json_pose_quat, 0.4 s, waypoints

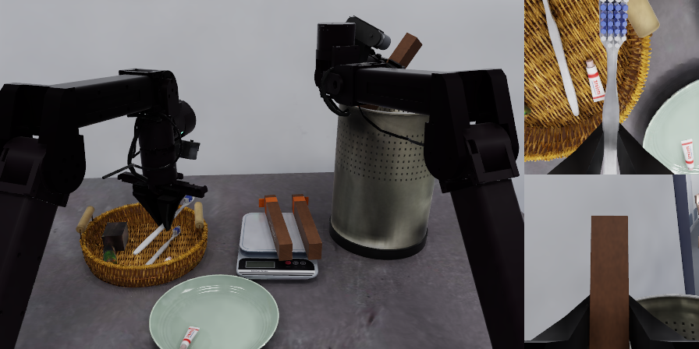R 577 -280 345, 62 -78 -4, -76 -59 -27, 24. L 401 151 111, -5 -1 -100, -48 -88 4, 9. Camera -327 3 545, 91 -3 -42, -3 -100 0
{"right": {"position": [0.577, -0.280, 0.345], "rotation": [0.213, 0.600, -0.399, 0.659], "gripper": 0.024}, "left": {"position": [0.401, 0.151, 0.111], "rotation": [0.014, 0.968, -0.248, -0.024], "gripper": 0.009}}

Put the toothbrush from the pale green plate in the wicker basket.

{"right": {"position": [0.576, -0.279, 0.342], "rotation": [0.215, 0.599, -0.403, 0.658], "gripper": 0.046}, "left": {"position": [0.439, 0.183, 0.093], "rotation": [-0.013, 0.967, -0.252, -0.016], "gripper": 0.000}}
